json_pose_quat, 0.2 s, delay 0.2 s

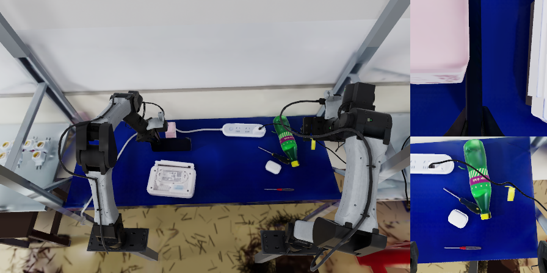R 278 -351 319, 48 2 -88, 0 -100 -2, 97. L 380 200 66, -17 -51 -84, -98 -3 21, 10. Camera -132 -18 972, 51 2 -86, 2 -100 -1
{"right": {"position": [0.278, -0.351, 0.319], "rotation": [0.009, -0.969, 0.003, -0.248], "gripper": 0.097}, "left": {"position": [0.380, 0.200, 0.066], "rotation": [0.256, 0.709, -0.647, 0.116], "gripper": 0.010}}

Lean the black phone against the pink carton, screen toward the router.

{"right": {"gripper": 0.098}, "left": {"position": [0.379, 0.201, 0.063], "rotation": [0.258, 0.707, -0.649, 0.108], "gripper": 0.037}}
